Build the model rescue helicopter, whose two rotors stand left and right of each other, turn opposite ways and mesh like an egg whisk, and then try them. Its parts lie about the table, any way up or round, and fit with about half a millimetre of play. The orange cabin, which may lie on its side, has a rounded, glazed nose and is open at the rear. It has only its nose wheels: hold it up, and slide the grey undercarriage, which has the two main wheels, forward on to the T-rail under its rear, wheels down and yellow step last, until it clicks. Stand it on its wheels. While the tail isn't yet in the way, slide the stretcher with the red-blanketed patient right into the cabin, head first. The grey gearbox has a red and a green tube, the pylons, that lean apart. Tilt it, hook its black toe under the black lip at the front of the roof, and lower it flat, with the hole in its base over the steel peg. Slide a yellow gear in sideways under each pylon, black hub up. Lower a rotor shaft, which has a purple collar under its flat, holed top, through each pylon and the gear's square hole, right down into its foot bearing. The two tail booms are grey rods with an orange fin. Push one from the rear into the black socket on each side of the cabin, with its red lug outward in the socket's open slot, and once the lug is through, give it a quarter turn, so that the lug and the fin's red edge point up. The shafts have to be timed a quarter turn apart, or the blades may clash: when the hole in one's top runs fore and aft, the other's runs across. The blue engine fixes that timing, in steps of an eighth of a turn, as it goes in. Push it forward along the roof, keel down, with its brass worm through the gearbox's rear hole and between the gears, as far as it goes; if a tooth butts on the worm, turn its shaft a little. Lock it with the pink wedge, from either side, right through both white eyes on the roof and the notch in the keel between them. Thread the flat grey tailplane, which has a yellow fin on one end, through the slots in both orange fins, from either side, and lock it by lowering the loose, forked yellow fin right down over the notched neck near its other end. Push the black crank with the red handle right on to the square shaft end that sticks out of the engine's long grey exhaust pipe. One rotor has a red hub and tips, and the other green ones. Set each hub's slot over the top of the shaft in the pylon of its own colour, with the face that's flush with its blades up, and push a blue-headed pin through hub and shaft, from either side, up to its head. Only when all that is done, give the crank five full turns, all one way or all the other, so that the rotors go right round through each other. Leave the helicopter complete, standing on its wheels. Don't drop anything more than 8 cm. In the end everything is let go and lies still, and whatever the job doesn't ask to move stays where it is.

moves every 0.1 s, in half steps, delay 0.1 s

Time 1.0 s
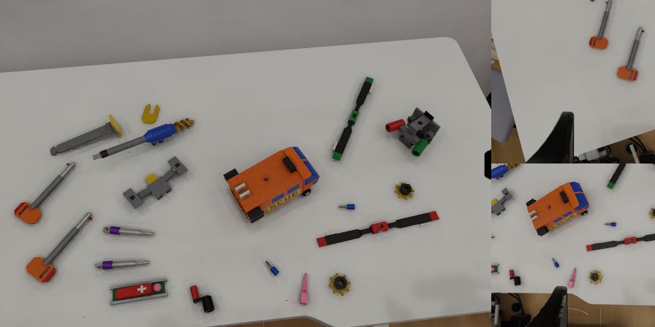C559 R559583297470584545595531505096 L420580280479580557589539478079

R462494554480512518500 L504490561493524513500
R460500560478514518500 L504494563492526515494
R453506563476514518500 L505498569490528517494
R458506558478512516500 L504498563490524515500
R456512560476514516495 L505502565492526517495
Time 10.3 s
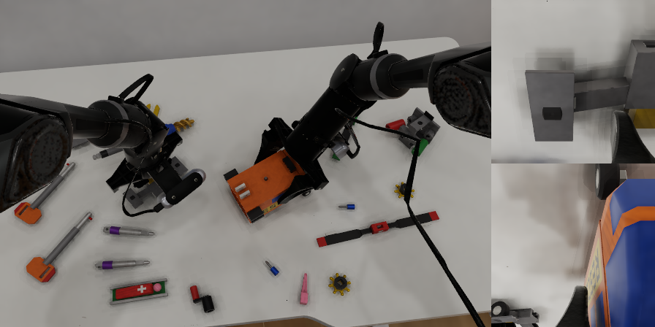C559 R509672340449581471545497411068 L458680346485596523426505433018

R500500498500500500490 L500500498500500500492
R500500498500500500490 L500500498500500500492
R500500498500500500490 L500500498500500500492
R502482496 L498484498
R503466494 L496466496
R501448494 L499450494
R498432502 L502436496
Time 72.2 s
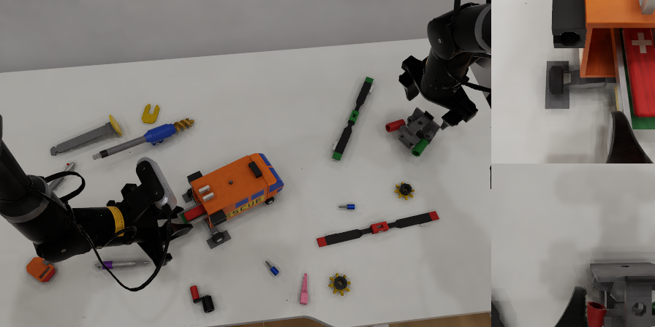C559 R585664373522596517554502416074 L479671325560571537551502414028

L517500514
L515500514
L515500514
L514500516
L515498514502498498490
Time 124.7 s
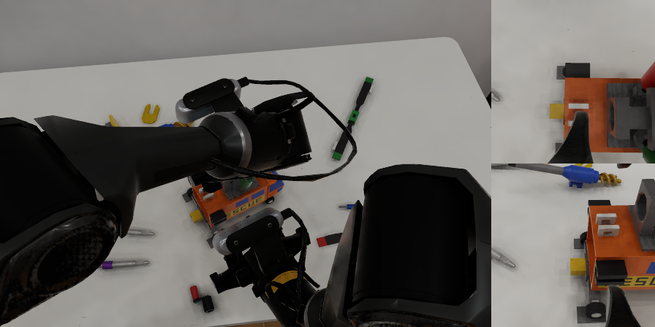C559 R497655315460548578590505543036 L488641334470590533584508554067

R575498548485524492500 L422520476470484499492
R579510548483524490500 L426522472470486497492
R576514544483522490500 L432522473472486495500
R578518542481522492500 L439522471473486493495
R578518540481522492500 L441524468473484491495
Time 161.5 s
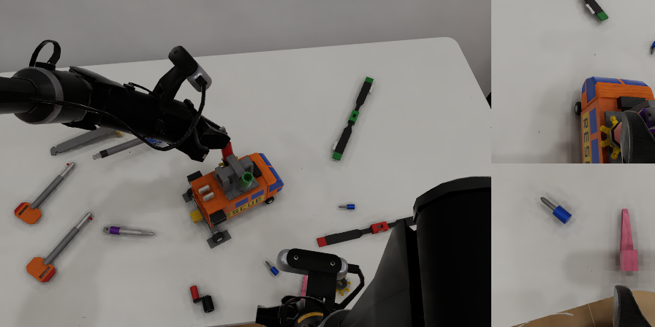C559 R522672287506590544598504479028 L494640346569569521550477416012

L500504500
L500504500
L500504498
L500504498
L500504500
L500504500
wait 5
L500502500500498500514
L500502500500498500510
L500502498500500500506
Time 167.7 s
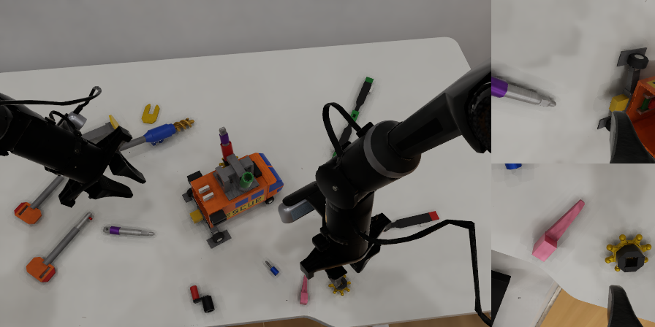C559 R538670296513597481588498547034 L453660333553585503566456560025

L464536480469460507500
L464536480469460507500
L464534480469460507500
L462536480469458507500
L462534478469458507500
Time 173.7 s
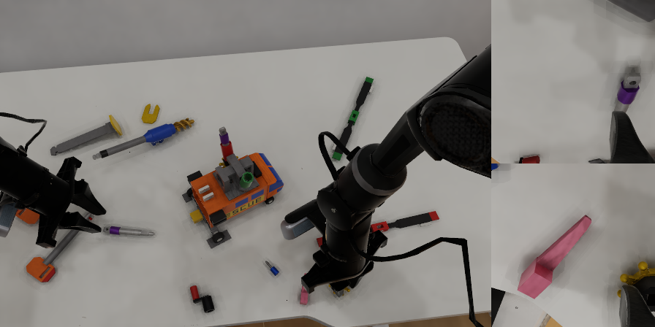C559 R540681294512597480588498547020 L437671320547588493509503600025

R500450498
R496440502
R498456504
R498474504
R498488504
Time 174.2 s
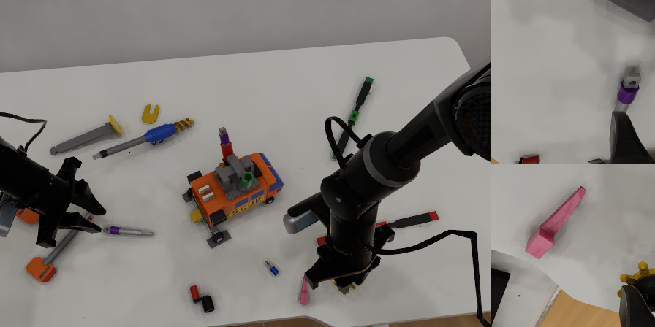C559 R540674293513597479589498546020 L437671320547588493509503600025

R497490506
R497492506
R497492506
R498494504
R498496502
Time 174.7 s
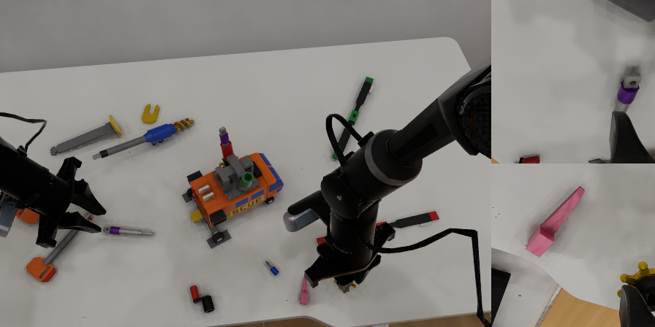C559 R540673294513597480589498546020 L437671320547588493509503600025

hold
hold
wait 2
R483482512506498503490
R463464526510498505490
R442460540513500507490
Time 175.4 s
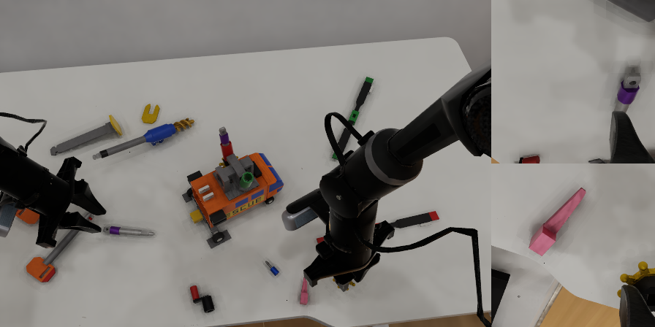C559 R537670296512598483588498547020 L437671320547588493509503600025

R429464549517502510490
R424468552517502512490
R448478537511502507490
R446480537511502507490
R438480540513502507490
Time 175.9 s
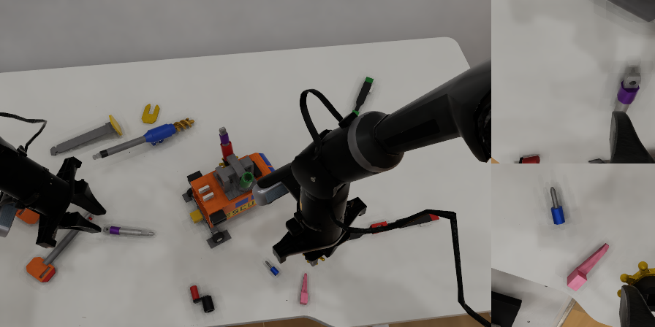C559 R525664304507599492589498546020 L437671320547588493509503600025

R425478548515502510490
R446486537511500507490
R450492535507500507490
R452496535508502505490
R448494539507502507490
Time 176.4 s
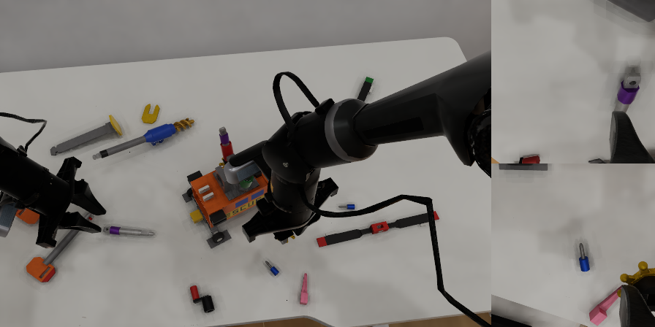C559 R514661311502600499589499546020 L437671320547588493509503600025

R452494535507502507490
R465498527506500505490
R475500526
R479502524
R483502524
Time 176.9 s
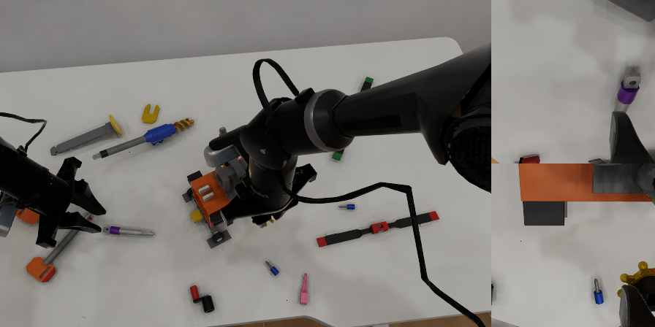C559 R507660317499600502589500545020 L437671320547588493509503600025

R486502523
R488502523
R490502523
R490502523
R492504521502500502490
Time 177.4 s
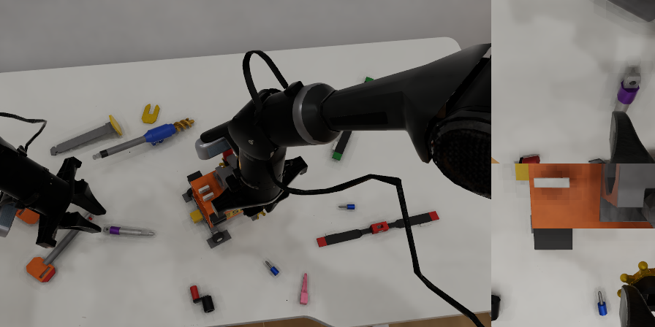C559 R505660319499600502589499545020 L437671320547588493509503600025

R494504517
R497504514
R497504512
R497504510
R497504510
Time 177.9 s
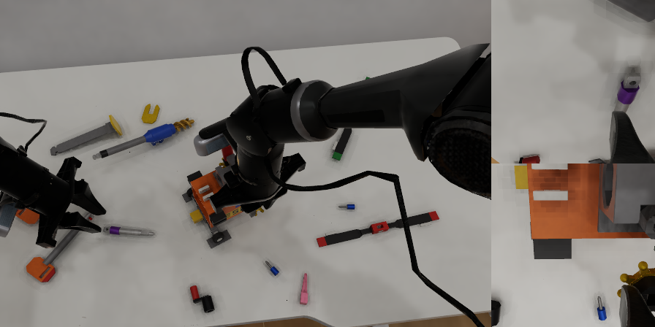C559 R504660320499600503590500545020 L437671320547588493509503600025

R497504508
R497502506
R498500504
hold
hold
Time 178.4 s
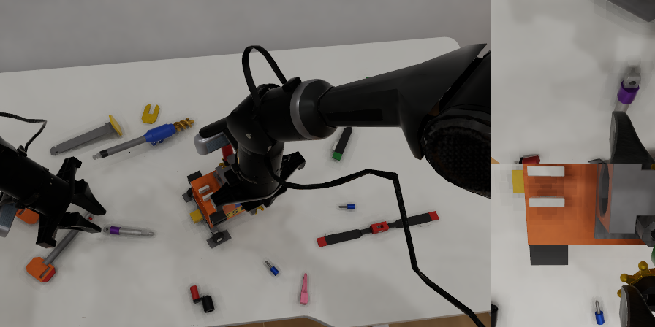C559 R504660321499600503589500545020 L437671320547588493509503600025

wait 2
R498500504
R493498509
R493498509
R498498504
hold
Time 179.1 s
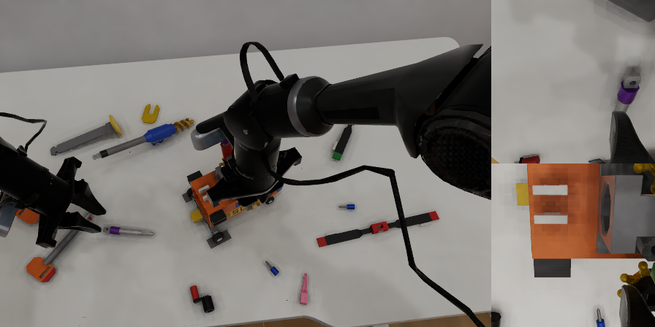C559 R503660323498600504589500545020 L437671320547588493509503600025

R502500496
R502500496
R502500498
hold
hold
hold
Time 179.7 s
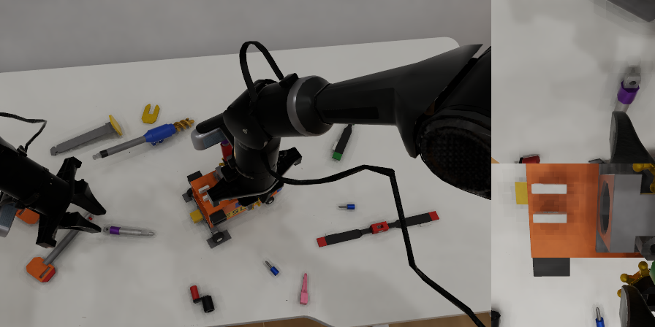C559 R503660323499600503589500545020 L437671320547588493509503600025

R500500498
R499502494
R498500500
R497498508
R499498508
R495496508
R495496510
R493496509
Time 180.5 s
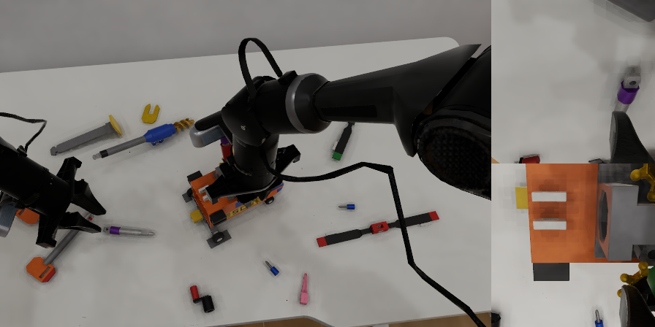C559 R502659324499600503589500545020 L437671320547588493509503600025

R493496511
R495498508
hold
hold
hold
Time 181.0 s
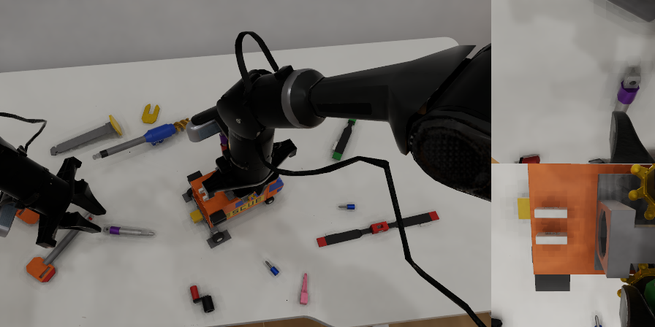C559 R501659326499600503589499545020 L437671320547588493509503600025

hold
R498498504
R495496510
R495496512
R495496512
R495498512500500498490
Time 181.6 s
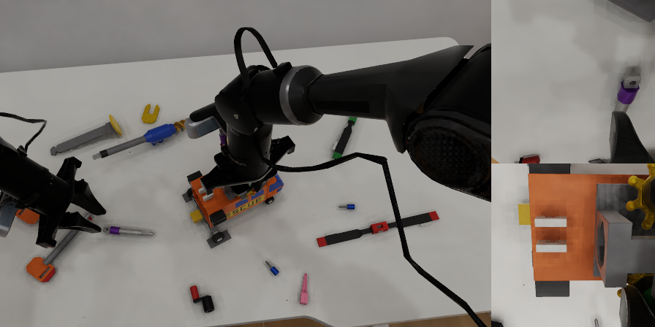C559 R500658328499600503589500545020 L437671320547588493509503600025

R495500508
R498500504
hold
hold
hold
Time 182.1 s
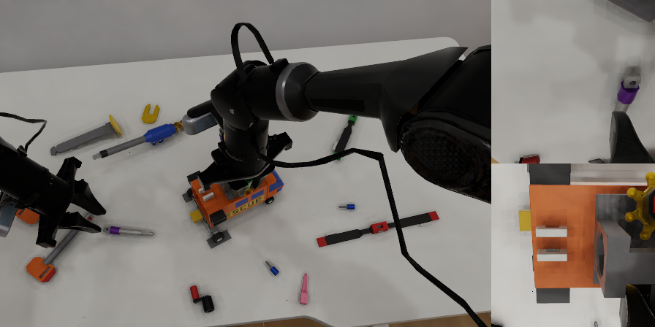C559 R500658328499600503589499545020 L437671320547588493509503600025

R500500502502500500514
R500500502502500500508
hold
hold
hold
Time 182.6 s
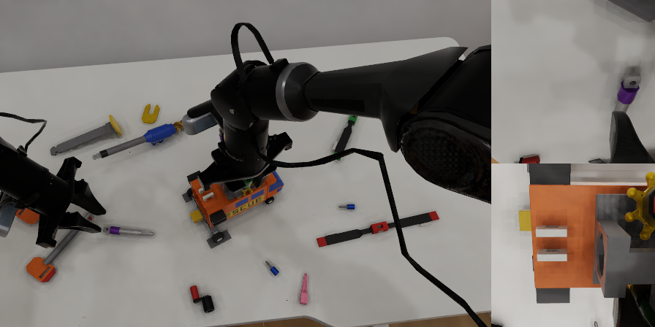C559 R500658328499600503589499545027 L437671320547588493509503600025

hold
hold
R505490486
R511478475
R513466471
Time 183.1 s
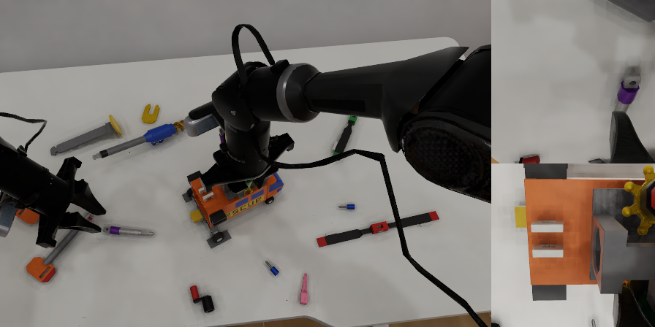C559 R502658327501600502589498545027 L437671320547588493509503600025

R509456471
R502466482
R497480492
R492490497
R492492499
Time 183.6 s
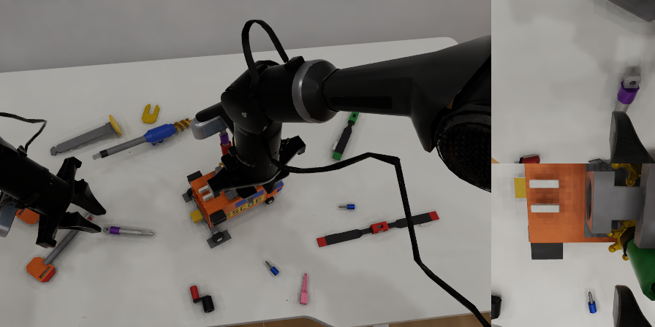C559 R504653323501600503589498545027 L437671320547588493509503600025

R494492499
R496494500
hold
hold
hold
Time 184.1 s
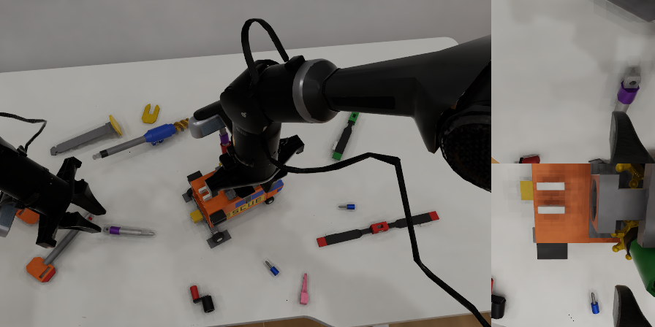C559 R503652323500600504589499545027 L437671320547588493509503600025

hold
R500486500 L500502502499500492500
R500470500 L498504502497500486500
R500462498 L496506500497502476500
R500460496 L496506500497502468500
R490472485496498504500 L496504500500500464500
R479482474493498507500 L498500502500500462500
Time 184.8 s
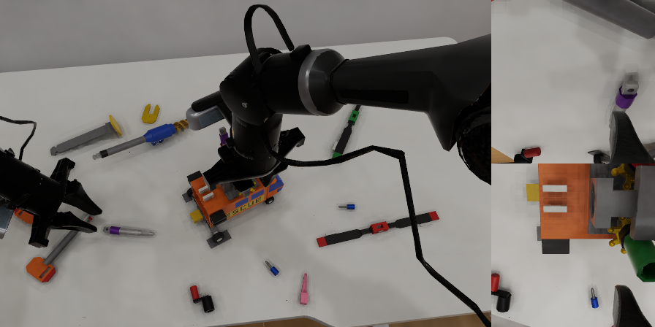C559 R502646323498600505589499545027 L434673320559580491510503599025

R470494465491498511500 L502498502501500472500
R466500456489500513500 L506496501500500484500
R458510443488500517500 L506496501501500492500
R446514436488502521500 L510498501
R457510453490500517500 L510498501
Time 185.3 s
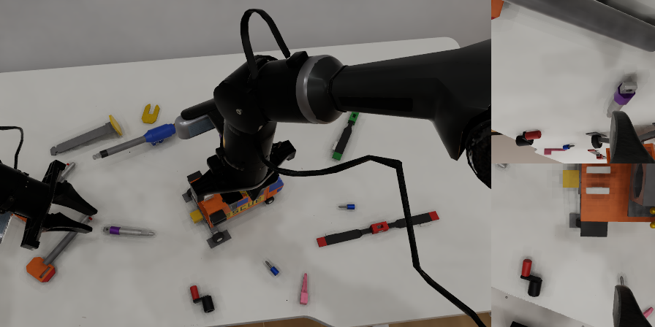C559 R495647313489599498589511544027 L434673320567574492510502599025

R457512449490502519500 L508498501
R453516445488504521500 L506500501
R447520434488508523500 L504500500
R443522428487512525500
R447526426487514525500
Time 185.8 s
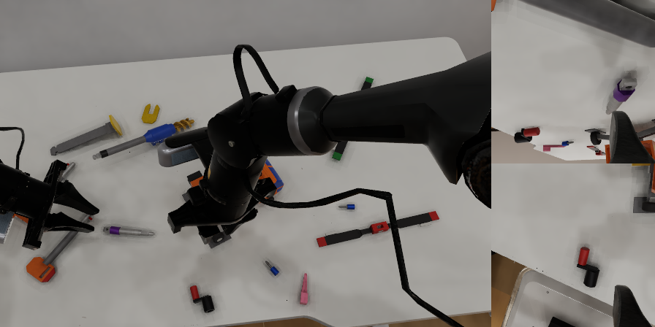C559 R485650300474596492588527538027 L434673320568573492510502600025

R449528428490516523500
R459536429492524521500
R467546430494532517500
R479542448497528512500
R500548460502532504500
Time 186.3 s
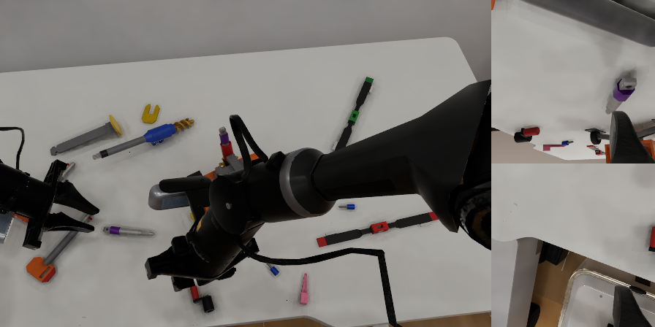C559 R477655287462592493589539523027 L434673320568573492510502600025

R517554468506538501500
R543562474513542493500
R562564480515542488500
R547544493511528489500
R554538502512526485500
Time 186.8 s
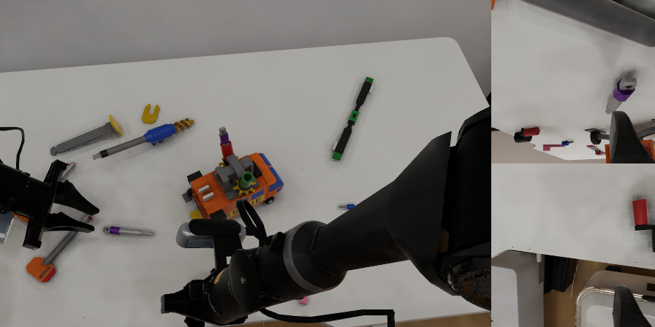C559 R485665283465593511594535503027 L434673320568573492510502600025

R566536505514528481500
R562534502514522481500
R572532501514520479500
R580530504516520478500
R576528506516518478500
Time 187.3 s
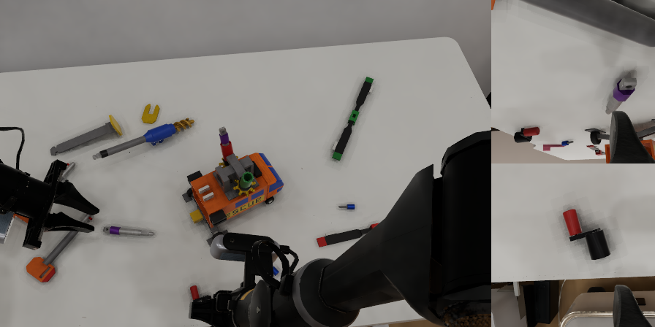C559 R498670284478594526597524492027 L434673320568573492510502600025

R582524507517518476500
R582518507517516476500
R582516507515516475500
R558514506510510483500
R550512505508508485500
